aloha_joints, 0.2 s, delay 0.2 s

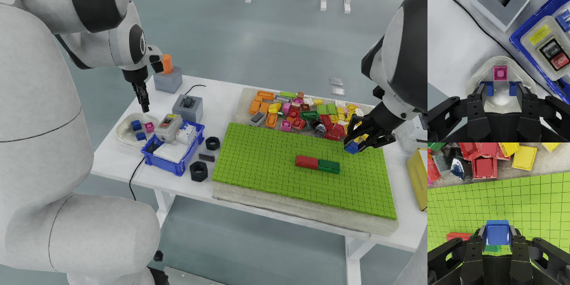R joints 42 18 -49 -128 42 128 -77, 519 -256 80, -2 32 -95, -8 -95 -31, 30. L joints 11 14 8 -126 -4 139 26, 523 425 81, -1 -1 -100, -76 -65 1, 43. Camera -115 2 679, 65 18 -74, 26 -96 0
[0.192, 0.247, 0.137, -2.200, -0.065, 2.434, 0.445, 0.50, 0.726, 0.317, -0.862, -2.239, 0.735, 2.236, -1.346, 0.35]

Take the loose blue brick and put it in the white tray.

[0.257, 0.118, 0.030, -2.272, -0.689, 2.243, 1.022, 0.66, 0.498, 0.339, -0.657, -2.203, 1.287, 1.758, -1.684, 0.00]
